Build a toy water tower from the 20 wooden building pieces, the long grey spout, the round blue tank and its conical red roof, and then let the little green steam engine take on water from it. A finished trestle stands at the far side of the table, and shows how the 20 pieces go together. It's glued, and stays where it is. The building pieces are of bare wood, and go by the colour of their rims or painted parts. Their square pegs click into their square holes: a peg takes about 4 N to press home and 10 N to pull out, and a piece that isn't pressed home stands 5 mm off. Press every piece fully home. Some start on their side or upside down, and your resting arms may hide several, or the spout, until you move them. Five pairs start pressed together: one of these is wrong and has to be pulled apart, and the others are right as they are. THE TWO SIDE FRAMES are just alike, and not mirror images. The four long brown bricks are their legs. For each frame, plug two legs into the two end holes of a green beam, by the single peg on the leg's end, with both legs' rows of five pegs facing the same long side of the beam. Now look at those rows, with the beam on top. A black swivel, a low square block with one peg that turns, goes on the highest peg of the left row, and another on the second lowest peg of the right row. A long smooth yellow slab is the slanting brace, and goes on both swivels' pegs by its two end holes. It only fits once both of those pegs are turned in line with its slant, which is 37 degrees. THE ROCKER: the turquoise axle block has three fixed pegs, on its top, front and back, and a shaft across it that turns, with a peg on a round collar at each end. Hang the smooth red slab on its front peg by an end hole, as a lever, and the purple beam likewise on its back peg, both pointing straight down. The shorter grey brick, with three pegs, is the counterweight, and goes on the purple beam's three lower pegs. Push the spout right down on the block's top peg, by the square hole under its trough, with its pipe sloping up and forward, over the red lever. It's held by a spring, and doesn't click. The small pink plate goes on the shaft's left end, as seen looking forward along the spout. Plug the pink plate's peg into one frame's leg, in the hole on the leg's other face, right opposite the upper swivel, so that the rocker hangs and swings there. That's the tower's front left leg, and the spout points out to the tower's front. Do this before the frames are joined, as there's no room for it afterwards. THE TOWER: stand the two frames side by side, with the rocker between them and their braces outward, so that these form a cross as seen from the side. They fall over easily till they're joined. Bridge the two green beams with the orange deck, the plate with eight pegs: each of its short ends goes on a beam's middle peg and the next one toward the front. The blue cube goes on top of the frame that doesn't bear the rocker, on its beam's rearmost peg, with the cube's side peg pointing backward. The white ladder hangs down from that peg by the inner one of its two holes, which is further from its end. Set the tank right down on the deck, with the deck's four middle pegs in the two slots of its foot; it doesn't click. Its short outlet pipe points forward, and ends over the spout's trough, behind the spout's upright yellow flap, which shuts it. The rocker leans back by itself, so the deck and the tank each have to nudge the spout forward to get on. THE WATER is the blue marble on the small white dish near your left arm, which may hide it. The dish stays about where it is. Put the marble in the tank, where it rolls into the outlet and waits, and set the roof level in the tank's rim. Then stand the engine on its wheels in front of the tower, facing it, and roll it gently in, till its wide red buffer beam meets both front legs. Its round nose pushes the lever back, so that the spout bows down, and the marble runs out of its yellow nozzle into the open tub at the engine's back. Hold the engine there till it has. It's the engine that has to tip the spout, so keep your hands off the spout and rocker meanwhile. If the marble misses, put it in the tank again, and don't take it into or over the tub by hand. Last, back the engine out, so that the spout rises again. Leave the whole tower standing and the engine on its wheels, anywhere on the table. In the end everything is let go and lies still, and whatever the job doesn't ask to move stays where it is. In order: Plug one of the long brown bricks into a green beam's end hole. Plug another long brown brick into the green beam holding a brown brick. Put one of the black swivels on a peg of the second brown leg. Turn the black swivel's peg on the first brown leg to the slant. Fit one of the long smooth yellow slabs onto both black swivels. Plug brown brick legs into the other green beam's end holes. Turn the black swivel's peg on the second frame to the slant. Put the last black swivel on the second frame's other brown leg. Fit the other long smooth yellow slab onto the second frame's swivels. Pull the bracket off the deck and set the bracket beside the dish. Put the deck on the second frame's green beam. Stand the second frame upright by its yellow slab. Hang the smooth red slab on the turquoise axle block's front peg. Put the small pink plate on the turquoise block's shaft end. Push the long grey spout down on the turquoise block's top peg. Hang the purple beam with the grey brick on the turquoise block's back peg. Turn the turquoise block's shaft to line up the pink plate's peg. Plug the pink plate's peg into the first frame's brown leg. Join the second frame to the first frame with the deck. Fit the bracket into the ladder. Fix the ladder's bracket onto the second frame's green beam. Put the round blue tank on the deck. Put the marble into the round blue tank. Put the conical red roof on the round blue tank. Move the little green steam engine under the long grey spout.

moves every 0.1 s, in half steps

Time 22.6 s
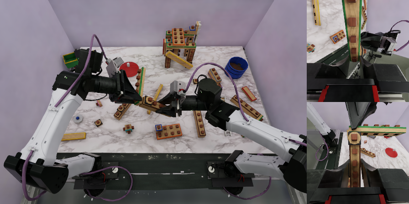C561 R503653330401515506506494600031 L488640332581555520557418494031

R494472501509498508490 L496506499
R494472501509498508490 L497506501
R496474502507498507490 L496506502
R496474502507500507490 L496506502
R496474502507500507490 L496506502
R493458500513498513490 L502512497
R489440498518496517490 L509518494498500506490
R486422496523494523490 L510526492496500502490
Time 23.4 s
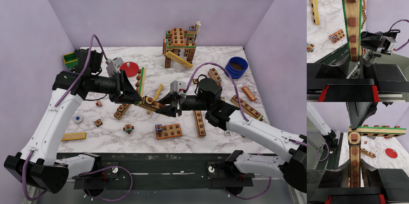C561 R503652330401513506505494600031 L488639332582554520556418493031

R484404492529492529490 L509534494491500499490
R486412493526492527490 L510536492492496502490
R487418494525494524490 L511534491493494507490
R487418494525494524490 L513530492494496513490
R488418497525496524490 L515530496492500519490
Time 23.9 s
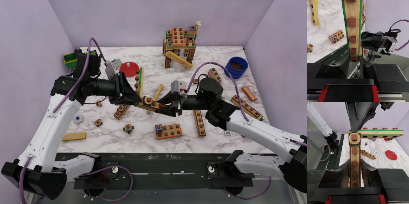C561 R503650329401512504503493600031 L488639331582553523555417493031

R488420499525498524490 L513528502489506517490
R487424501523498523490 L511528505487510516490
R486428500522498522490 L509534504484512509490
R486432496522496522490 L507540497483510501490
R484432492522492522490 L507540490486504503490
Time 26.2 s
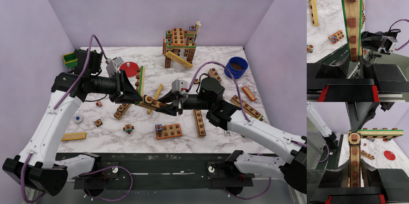C561 R503649330401511505504491600031 L489638331582553521555417492031

R506552502486506486490 L501510506501496506490
R506552502486506486490 L501510506501496506490
R506552502486506486490 L501510506501496506490
R506552502486506486490 L501510506
R506552502486506486490 L501510506
R506550502486506486490 L501510506
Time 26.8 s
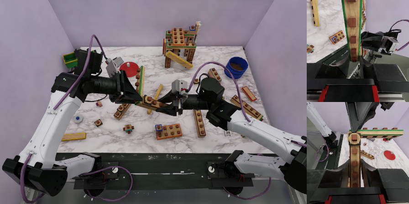C561 R503649330401512505505492600031 L489638331581554522556418492031

R506548502486504486490 L501508506
R507546500486504488490 L501506506
R506542499488504489490 L501504506
R504538501489504491490 L500500507
R504534501491502492490 L498498506
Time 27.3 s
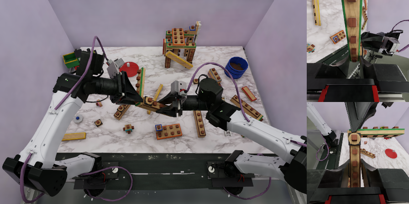C561 R504651329401514506505494600031 L489640331580556522558419493031

R504530501491502492490 L498494506
R504526501493502493490 L499492504
R506524499493502493490 L501492503
R506522499493500493490 L502490501
R506520499494500494490 L502490501
R506520499493500496490 L502490501
R507520497493500496490 L502490501
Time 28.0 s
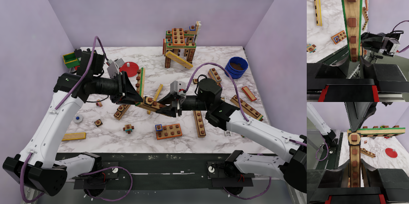C561 R503652330401514506505494600031 L489641332579557522559420493031

R507520497493500496490 L502490501
R503518495494500494490 L500490500
R503516495494498494490 L500490500
R503516495494498494490 L500490500
R505516496494500494490 L500490500502500497520
R503516495494498494490 L500490500502500497520
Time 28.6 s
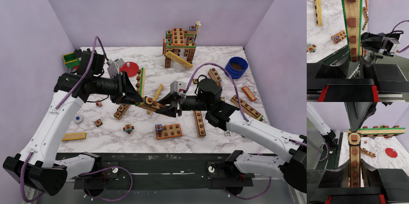C561 R504654330401516507506496600031 L489641332579557523559420493040

R503516495494498494490 L500490500502500497519
L502490494
R494474501507498507490 L504492491
R494474501507498507490 L504492491501504496500
R494474501507498507490 L504492491501504496500
R496476502507498507490 L504492491501504496500
R496476502507498507490 L504492491
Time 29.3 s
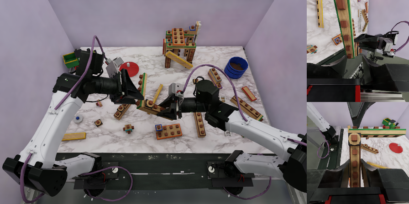C561 R505658329402520506506500600031 L488640333579556525560420492050

R496478502507498507490 L504494493
R496480502506500506490 L504496493
R498480503506500506490 L506498494
R498482503507500504490 L505498496
R498484503505500503490 L505500496
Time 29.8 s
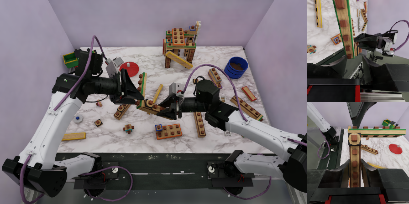C561 R504657329402519505505499600031 L489640332580555524558419492050

R498486503
R498486503
R498488503
R499492502 L498506503
R499496502 L497508505
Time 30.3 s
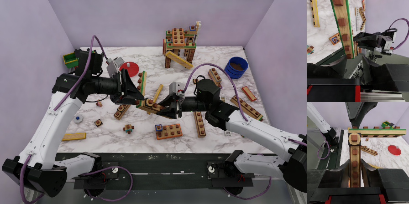C561 R504655329402518505505498600031 L489639332582553522556418491050

L495510504498496506500
L495510504
L495508504
L495510504
L495508504
L495508504
L496506502
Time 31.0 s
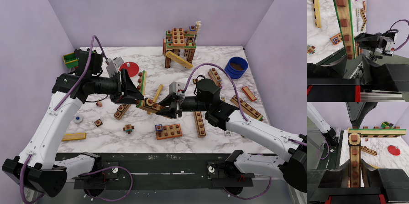C561 R504655329402518506505497600031 L489639332581554524557419491050

L497504501
hold
hold
hold
hold
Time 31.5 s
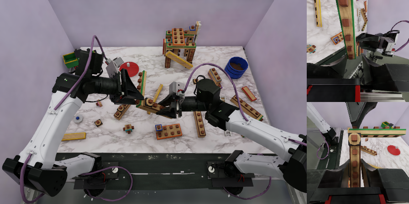C561 R504655329402518506505497600031 L489640332580556523558419493050

hold
hold
L483486501
L465472503
L450462500
L447460493
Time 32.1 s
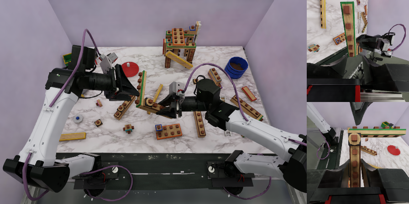C561 R504655329402518506505497600031 L483635335578556527560420494050

R498496482498494503490 L457474500498496499522
R497494465494490508490 L468486515496488499522
R496494466494490508490 L481496514496488499515
R497494455493486510490 L483498525496484499500
R498506448492484509490 L482498531496482502500
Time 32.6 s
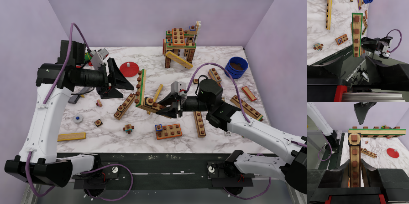C561 R503651327401513504504496600031 L478633337576557531560420498072

R499516447488484507490 L479496539498478503500
R500520452488486504490 L483496537501482503500
R500518457489486502490 L491500532502484501500
R500518460491488503490 L497504529502486501500
R502520458491488503490 L499504531503488499500
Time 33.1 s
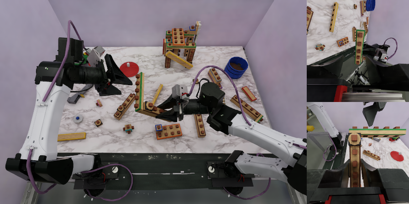C561 R503650323400510499499497600031 L476632342572559537562421505072

R503522456489488502490 L503508528503488499500
R502522458489486502490 L506512528502490501500
R502520461489488502490 L507516526502490501500
R502522468490490501490 L506516521502494501500
R503524473491492499490 L504516515
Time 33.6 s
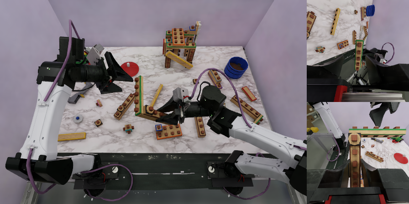C561 R503650319400507495495498600031 L476632345570559541562422508072

R503524478491492499490 L502512511
R503526478492494497490 L503512509
R503526481491494496490 L504512508
R503528481491494496490 L503512507
R504526483491496496490 L504510505
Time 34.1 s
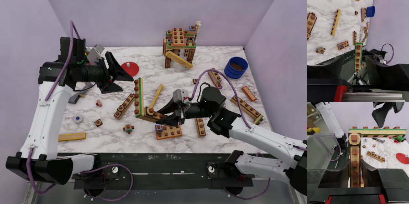C561 R503652317400507493493500600031 L477634346569559542562422508072

R501516488494496498490 L502506504
R500504493
R498496499
hold
hold
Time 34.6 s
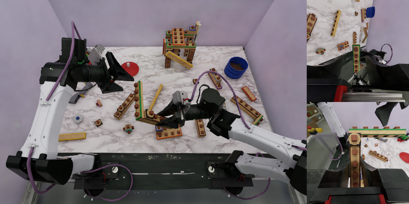C561 R503653316401507492492503600031 L477634346569559542562422508072

hold
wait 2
L511506502
L523512506499502504500
L533516508
L533514512501500506500
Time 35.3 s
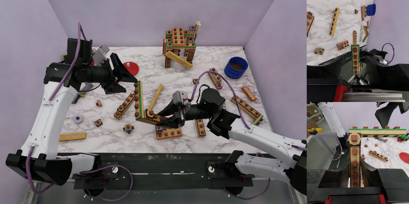C561 R503653316401507492492502600031 L481635346570560540563422506072

L521514516
L516516520
L512516518
L513516516
L514516514
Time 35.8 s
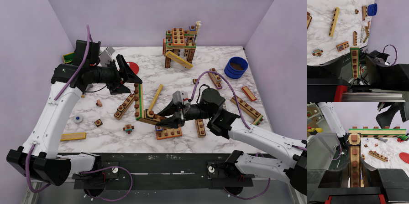C561 R503653316401507492492502600031 L484638347568561540564423507072

L513514516
L514514514
L512510515
L508508513
L504504512
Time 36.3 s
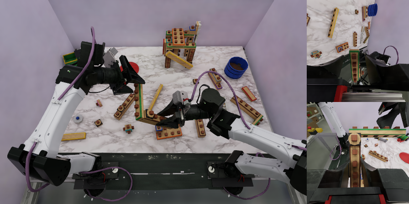C561 R503653316401507492492502600031 L487640348568561541564423507072

L501504510
L502504508
L500504507
L500504507
L501504506
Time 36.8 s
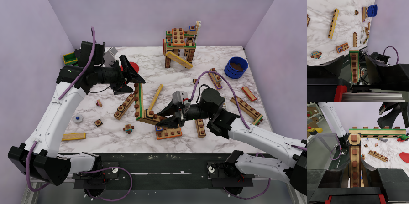C561 R503653316401507491492503600031 L487640348568561541564423507072

L501502503
hold
hold
L500500500500502500460
L500500500500502500460
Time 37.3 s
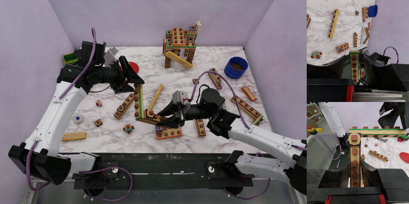C561 R503653316401507491492503600031 L487641349568561541564424507047

L500500500500502500460
L500498500500502500467
L501498498500500500470
L501498498500500500470
L501496498500500500470
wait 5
R500498500500500500519
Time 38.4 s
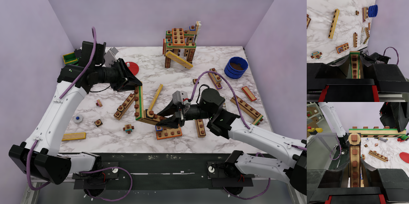C561 R503653316401507491492503600031 L487641349568561541564424508031

R500498500500500500519
R500500500500500500518
L498496499
L498494499
L498494499
L500494500
L500494500
L498496499
hold
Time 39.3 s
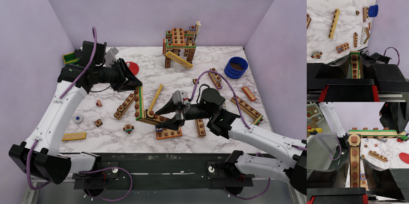C561 R503652316401507492492502600049 L487641349567561541565424508031

hold
hold
hold
hold
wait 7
R529494503
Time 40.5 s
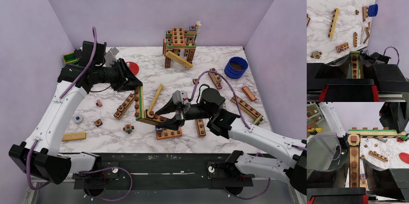C561 R503652316401507492492502600049 L487641349568561541564424507031

R558484507
R580476505
R573484503492510494500
R550500497480518487500
R534518499468526479500
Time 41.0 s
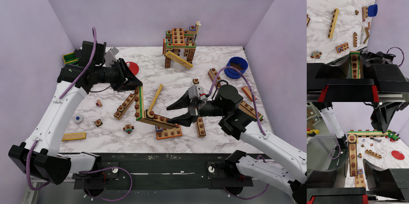C561 R514647319400506498498502600049 L487640349568561541564424507031

R533526508462534475500
R539522514462542475500
R544512513465546477500
R551510510467546478500
R556512506468548476500
